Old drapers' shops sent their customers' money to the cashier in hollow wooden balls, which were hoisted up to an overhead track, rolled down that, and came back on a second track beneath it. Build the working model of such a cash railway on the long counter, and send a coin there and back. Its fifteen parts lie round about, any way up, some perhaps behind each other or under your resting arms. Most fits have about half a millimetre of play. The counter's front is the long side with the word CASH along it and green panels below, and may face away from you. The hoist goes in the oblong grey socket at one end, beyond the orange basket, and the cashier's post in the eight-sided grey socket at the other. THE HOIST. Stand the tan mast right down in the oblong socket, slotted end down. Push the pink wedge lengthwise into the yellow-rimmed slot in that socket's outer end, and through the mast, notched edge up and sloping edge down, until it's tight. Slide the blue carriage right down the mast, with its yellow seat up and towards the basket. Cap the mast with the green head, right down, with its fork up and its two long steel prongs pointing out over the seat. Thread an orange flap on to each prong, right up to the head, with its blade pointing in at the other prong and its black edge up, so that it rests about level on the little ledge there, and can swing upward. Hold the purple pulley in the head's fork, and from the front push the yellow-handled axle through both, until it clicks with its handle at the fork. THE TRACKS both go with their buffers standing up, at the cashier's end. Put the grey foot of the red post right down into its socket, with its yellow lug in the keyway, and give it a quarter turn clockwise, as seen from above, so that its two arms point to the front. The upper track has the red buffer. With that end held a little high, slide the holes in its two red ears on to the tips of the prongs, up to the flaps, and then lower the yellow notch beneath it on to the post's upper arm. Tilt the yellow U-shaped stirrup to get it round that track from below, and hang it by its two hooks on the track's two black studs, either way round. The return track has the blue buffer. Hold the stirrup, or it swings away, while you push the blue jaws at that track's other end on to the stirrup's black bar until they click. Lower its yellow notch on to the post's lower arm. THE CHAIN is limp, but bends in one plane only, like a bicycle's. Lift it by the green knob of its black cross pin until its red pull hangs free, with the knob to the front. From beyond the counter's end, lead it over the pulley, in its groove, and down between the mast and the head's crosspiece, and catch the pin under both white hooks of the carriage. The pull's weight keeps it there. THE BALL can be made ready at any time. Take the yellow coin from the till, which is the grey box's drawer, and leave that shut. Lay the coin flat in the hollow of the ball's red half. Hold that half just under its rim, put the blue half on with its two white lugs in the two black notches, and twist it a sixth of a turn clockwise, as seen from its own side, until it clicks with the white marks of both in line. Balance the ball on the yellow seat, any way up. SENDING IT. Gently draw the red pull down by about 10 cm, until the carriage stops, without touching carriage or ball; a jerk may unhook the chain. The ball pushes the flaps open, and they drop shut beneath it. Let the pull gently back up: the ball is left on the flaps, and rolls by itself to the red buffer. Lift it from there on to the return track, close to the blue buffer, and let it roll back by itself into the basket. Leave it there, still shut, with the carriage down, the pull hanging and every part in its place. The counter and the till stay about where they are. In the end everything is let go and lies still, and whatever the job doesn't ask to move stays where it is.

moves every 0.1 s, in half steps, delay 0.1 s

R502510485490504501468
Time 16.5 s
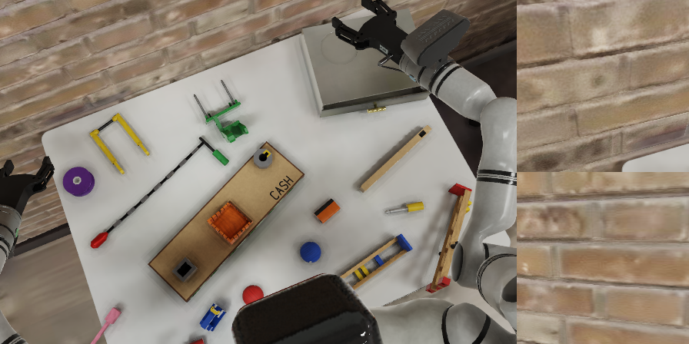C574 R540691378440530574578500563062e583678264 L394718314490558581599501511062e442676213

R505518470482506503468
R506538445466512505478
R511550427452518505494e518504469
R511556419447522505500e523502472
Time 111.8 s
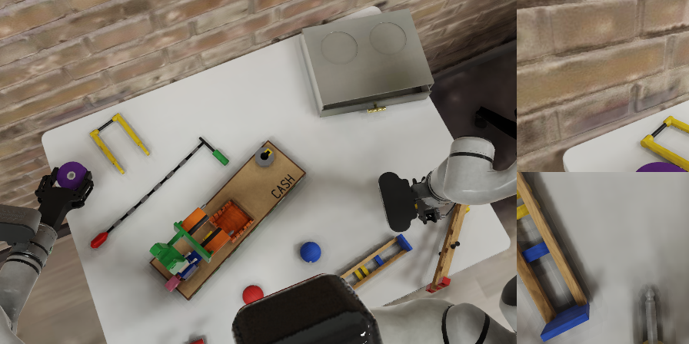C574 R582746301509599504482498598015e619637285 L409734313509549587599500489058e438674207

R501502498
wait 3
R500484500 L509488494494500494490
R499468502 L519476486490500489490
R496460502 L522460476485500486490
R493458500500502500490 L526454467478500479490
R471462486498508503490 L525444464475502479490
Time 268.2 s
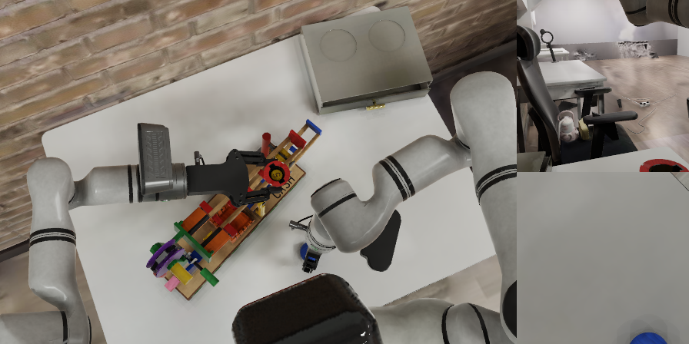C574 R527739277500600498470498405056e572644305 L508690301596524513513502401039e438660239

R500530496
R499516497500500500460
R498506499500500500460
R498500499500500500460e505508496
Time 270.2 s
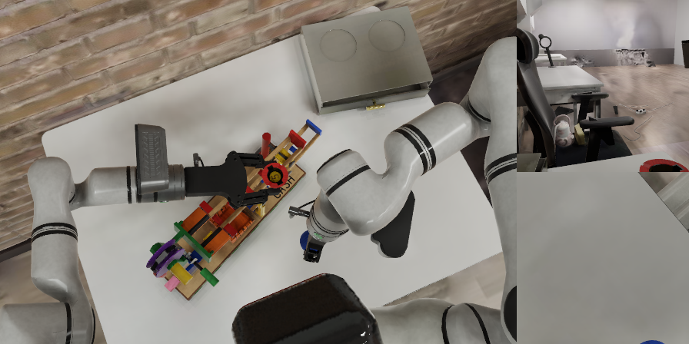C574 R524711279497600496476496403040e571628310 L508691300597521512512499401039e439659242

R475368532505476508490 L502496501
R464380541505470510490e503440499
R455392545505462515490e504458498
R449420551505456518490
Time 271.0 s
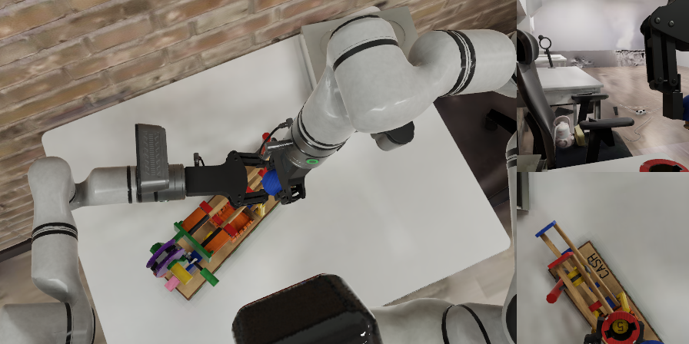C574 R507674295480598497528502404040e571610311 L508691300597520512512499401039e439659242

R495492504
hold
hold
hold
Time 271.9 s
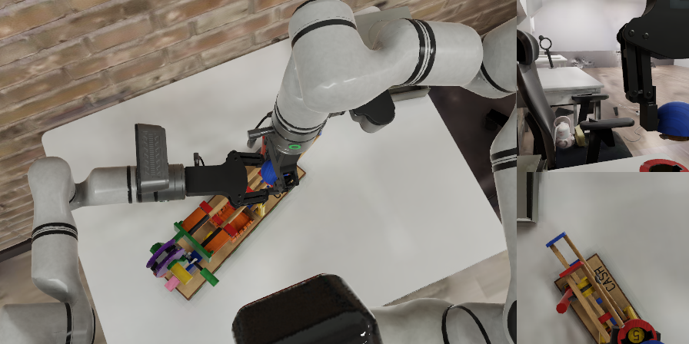C574 R507677299492600497528499404040e564610310 L508691301597520512512499401039e439659242

R503522507500500488490
R502518504500500493490
R501516503
R502516501
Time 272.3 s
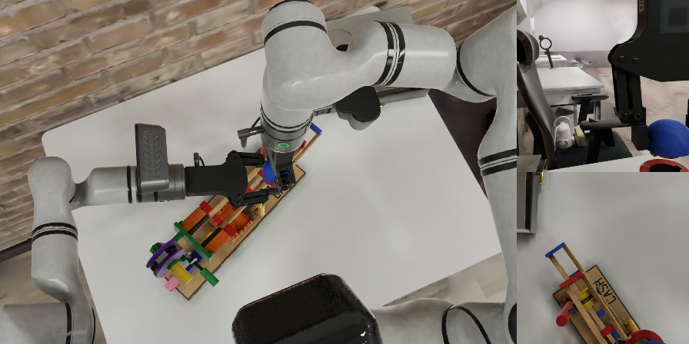C574 R508680300498600496527497404040e559611310 L508691301597520512512499401038e439659242

R500516500
R500516500
R500512500
R500506500
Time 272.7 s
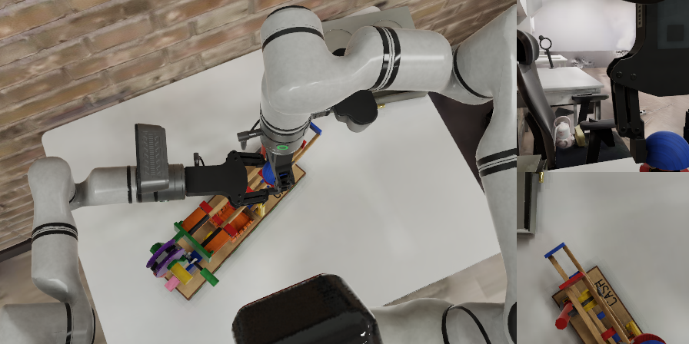C574 R508683301499600496528497404040e559612310 L508691301597520512512499401038e439659242

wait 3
R500504500
R500506500
R502510501
R500510500
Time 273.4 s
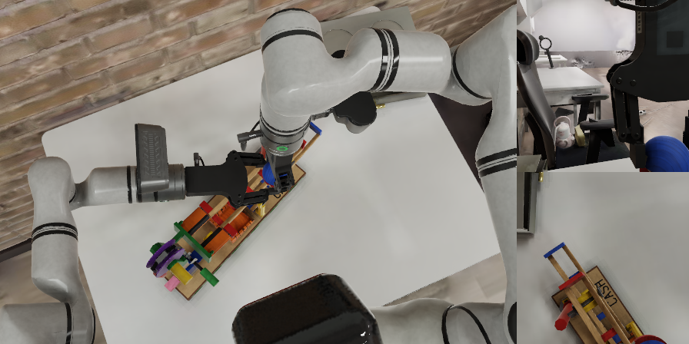C574 R508684301499600496527497404040e559613310 L508691301597520512512499401038e439659242

R500510500
R500510500
R501508498
hold
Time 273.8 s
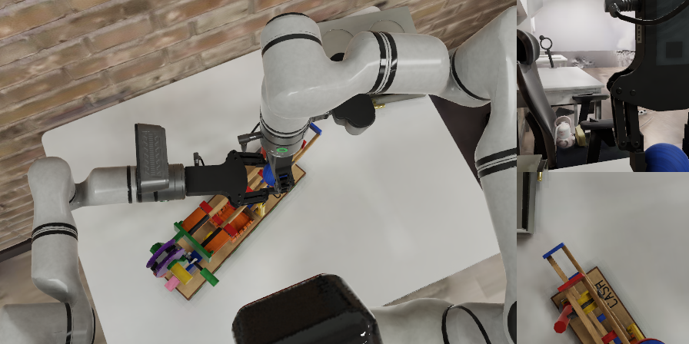C574 R508686301499600496527497404040e560614310 L508691301597520512512499401038e439659241

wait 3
R500502500
R500504500
R500504500
R500504500
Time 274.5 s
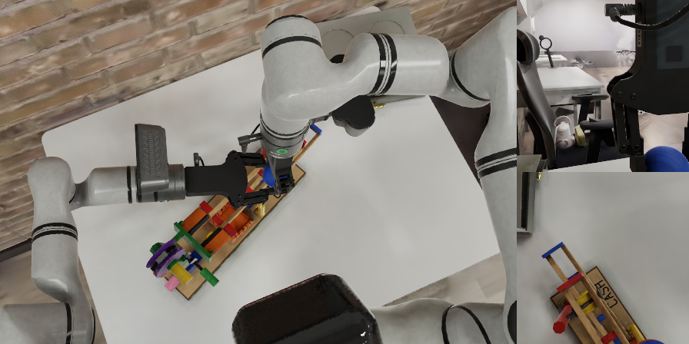C574 R508687301499600496528497404040e560614310 L508691301597520512512499401038e439659241

R500504500
R500504500
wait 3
R500502500501510498490
R500502500501520498490
R500502500500528500490
R500500500500536500490
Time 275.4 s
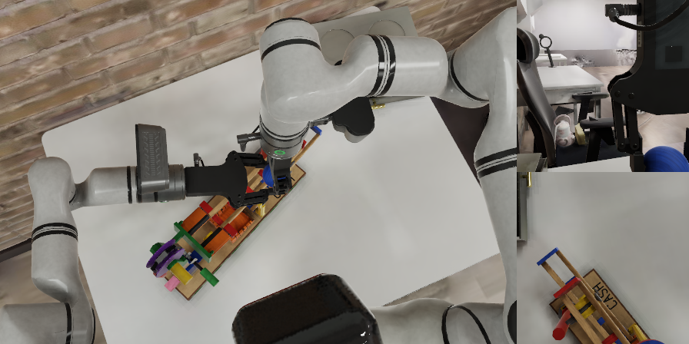C574 R508687301499600497517497402040e560614310 L508692300597521512512499401038e439659241

R499498502500538500490
R499498502500536500490
R499500502500536500490
R499502502500536500490
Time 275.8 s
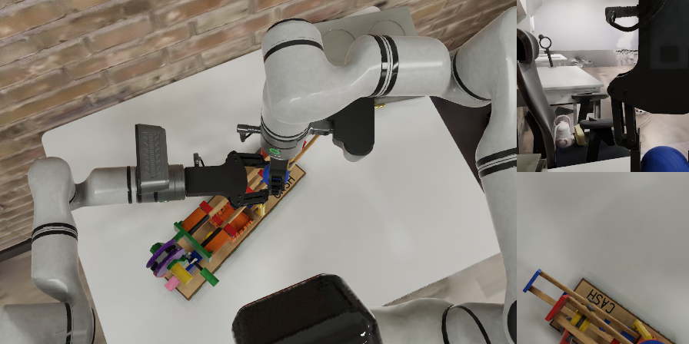C574 R508687300498600497489497401040e560614310 L508691300597521512512499401038e439659241

R499502502500536500490
R499500502500538500490
R499498502500538500490
R499498502502536501490
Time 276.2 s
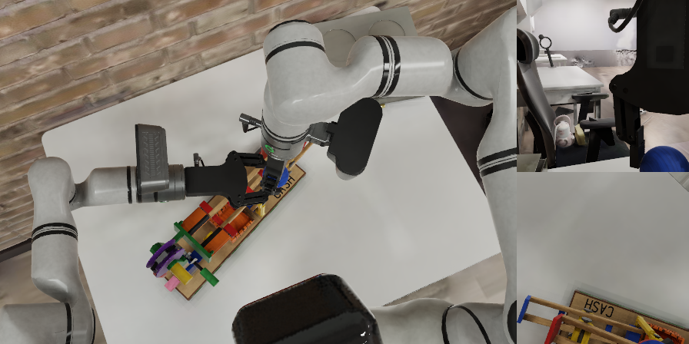C574 R508687301498600497462497407040e561614310 L508691300597520512512499401038e439659241

R499500502502534501490
R499502502500532500490e500510500
R499502502500518500490e497512501
hold
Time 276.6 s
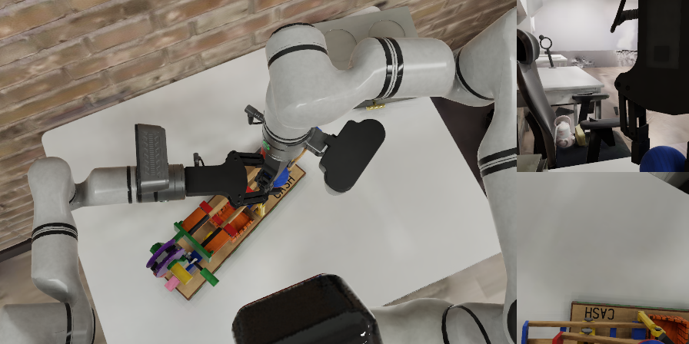C574 R508687301497600498442497419040e561614310 L508691301597520512512499401038e439659241

R500500500
R500498500
R500500500
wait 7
R500500500500506500490
R500500500500512500490
R500500500500514500490
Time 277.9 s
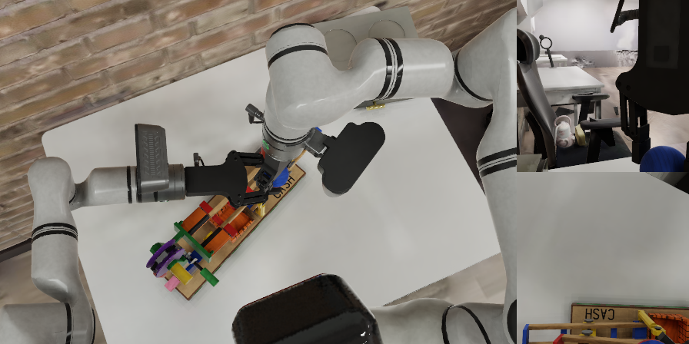C574 R508687301497600498438497421040e561615310 L508691301597520512512499401038e439659241

R500500500500514500490
R499500502500514500490
R499500502500514500490
R499500502500514500490
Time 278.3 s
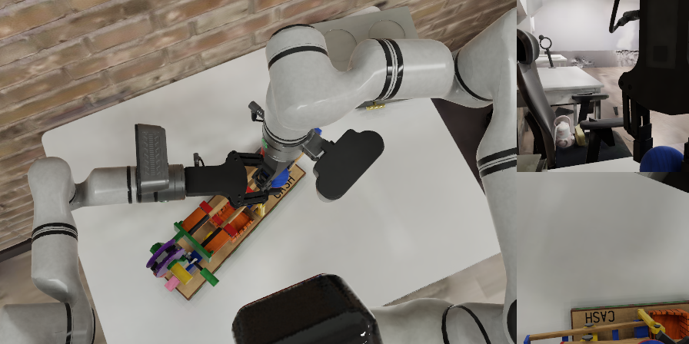C574 R508687301497600499431497428040e561615310 L508691300597520512512499401038e439659241

R500500500500500500490
R500500500500500500490
hold
hold
